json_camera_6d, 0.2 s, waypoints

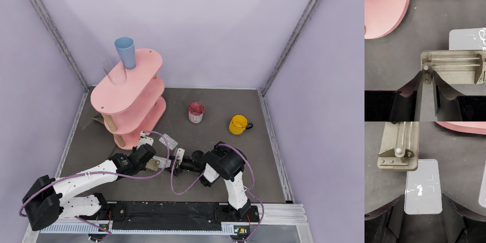R -77 215 988, -96 -12 26, 24 -82 52, 54. L -198 188 929, 2 -11 99, 95 32 1, 13. Camera 973, 2 -53 -85
{"right": {"position": [-0.077, 0.215, 0.988], "rotation": [-0.153, -0.564, -0.812, 0.243, -0.818, 0.522], "gripper": 0.054}, "left": {"position": [-0.198, 0.188, 0.929], "rotation": [0.319, -0.941, -0.114, 0.947, 0.320, 0.012], "gripper": 0.013}}

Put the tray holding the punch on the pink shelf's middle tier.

{"right": {"position": [-0.077, 0.215, 0.988], "rotation": [-0.153, -0.563, -0.812, 0.243, -0.818, 0.521], "gripper": 0.040}, "left": {"position": [-0.190, 0.161, 0.959], "rotation": [0.327, -0.911, -0.252, 0.942, 0.334, 0.014], "gripper": 0.000}}
